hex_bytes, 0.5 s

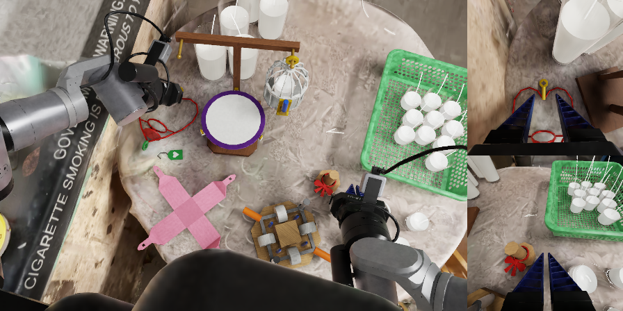R 287 857 207, 17 64 75, 98 0 -22, 11. L -160 850 461, 23 84 49, 93 -4 -36, 45. Camera 914, 0 95 32, 100 0 0

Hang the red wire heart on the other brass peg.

800800800800800800E5E7EC7C786282A7D28428F2
